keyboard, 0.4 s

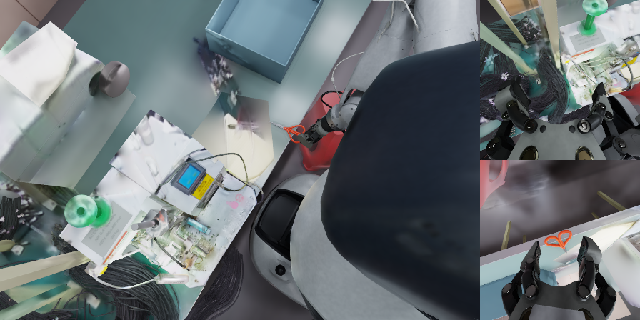R 241 938 260, -35 93 -7, -61 -28 -74, 74. L -303 602 -255, -50 57 65, 80 1 60, 121. Camera 975, 0 98 18, 100 0 0

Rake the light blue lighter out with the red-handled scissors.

R> d6 f2 s3 k2 e11 j11 x12
